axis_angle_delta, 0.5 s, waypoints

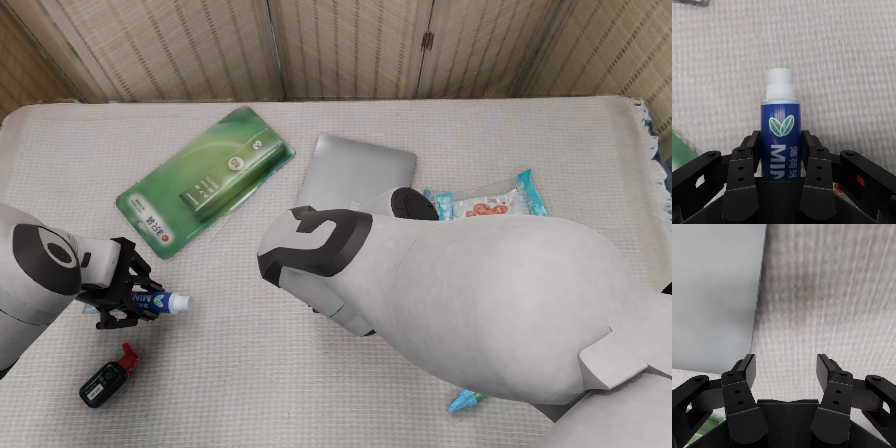R 394 28 68, 1 42 -91, -100 3 1, 54. L 354 306 82, -4 -35 -93, -100 5 2, 35. Camera 152 -39 863, 41 4 -91, 2 -100 -3

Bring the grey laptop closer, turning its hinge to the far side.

right position: 0.0 -2.5 1.2; rotation: -0.91 0.01 -0.41 11.1; gripper: 5.4
left position: -0.8 8.8 0.2; rotation: 0.32 -0.45 0.83 2.6; gripper: 0.0
